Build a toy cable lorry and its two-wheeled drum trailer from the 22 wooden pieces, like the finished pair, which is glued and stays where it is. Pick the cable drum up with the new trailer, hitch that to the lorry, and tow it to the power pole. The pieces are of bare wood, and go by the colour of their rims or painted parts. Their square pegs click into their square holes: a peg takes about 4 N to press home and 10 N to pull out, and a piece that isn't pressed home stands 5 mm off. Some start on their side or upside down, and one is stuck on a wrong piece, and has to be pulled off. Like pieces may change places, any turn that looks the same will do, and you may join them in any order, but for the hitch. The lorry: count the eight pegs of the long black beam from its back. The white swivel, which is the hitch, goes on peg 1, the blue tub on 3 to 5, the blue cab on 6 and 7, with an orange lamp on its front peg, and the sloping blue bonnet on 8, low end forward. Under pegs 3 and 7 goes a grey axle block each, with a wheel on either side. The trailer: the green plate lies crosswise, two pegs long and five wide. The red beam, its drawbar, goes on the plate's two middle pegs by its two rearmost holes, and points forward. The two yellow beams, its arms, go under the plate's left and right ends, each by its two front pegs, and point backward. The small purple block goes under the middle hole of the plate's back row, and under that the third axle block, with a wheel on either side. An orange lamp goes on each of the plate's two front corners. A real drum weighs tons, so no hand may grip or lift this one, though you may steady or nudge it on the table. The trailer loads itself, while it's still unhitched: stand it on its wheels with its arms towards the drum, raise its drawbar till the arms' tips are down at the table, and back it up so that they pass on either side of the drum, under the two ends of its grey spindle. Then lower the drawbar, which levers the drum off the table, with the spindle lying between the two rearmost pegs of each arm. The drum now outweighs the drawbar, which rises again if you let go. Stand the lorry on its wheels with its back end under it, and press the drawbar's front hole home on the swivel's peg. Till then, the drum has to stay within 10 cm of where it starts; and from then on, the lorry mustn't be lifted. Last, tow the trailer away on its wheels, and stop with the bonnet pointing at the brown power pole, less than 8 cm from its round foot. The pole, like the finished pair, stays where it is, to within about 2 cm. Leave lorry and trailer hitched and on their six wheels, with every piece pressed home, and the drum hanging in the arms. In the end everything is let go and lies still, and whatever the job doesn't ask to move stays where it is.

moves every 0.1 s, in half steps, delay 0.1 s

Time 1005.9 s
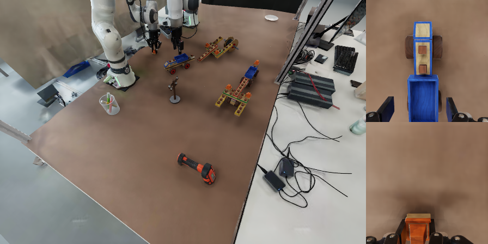C556 R433690567492598481594501465031e418535506 L486656510500600502449498586069e509579626

R500498500500500500469
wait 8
L516500510500500500486
L531500518500500500486
L557500533500500500489
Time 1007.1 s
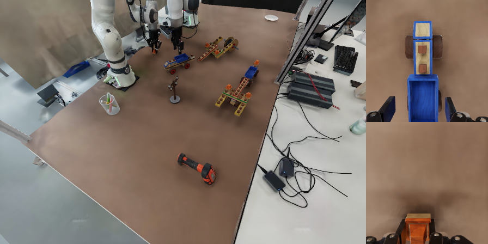C556 R433690567492598481594500465031e418535506 L487656510501600502449498586061e509578627

L575496547
L572494549
R499490498 L574492558
R499478498 L573494562
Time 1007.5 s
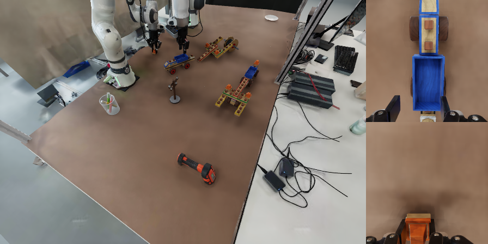C556 R433690567492598481594501465031e418535505 L497656514501600502448499585055e514569630

R500466500 L574496566
R500468500 L556496555
R514462488500500500490 L556496555
R525458477501504502490 L559496555
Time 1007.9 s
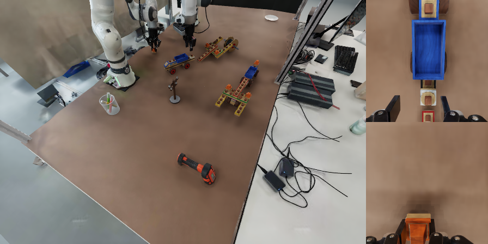C556 R432686568492598480593500463031e415533503 L509656522502600503448499585055e520558636

R536452468501506502490 L567496556497502505500
R531460469 L554496546
R541464455503506500490 L560494547
R549468443503512500490 L561494548
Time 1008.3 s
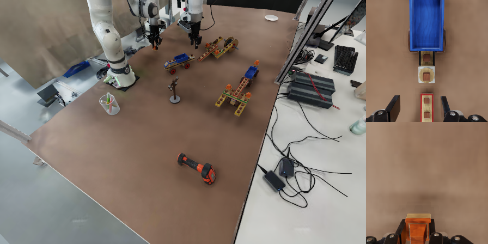C556 R436680565491598481591500459031e412530500 L518656527502600503448499585055e523552641

R560470432503516500490 L568494550
R554476439502512499490 L555494540
R555476435502512499490 L559494539
R554476431502514499490 L563494541
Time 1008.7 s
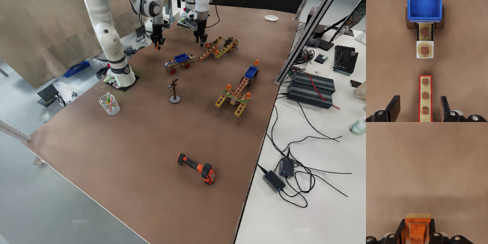C556 R443676558490598482587500451031e408528495 L528656534501600503448498585055e527547646

R559472424503516500490 L571494545
R550478438503512500490 L558494535
R550476432503514500490 L562492537
R548476429503514500490 L563492538
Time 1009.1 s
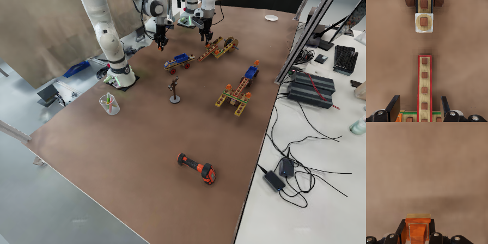C556 R451673549488598483582500443031e405526491 L538655541501600503448498585055e529543650

R553474420501516502490 L571494542
R544478432500512500490 L557494533
R543476427502514499490 L559494534
R541476424502514499490 L564492536494502502500
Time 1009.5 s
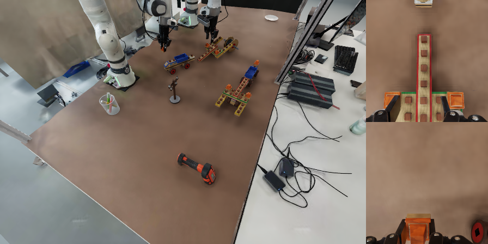C556 R457669539486598485576500435031e402525487 L548655547501600503448498585055e532540654

R543474414503516500490 L572492539494502502500
R536480428503512500490 L558492529
R534478425503514500490 L561492532
R533478421500516500490 L564492533
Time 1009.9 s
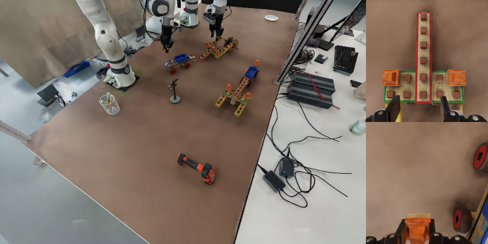C556 R463665528485598486569500427031e398524484 L560655554501600503448498585055e534537658

R533476412500518500490 L572492536
R528480424501512502490 L559492527
R527480426503512500490 L563492528
R524480425503512500490 L564492530494502502500
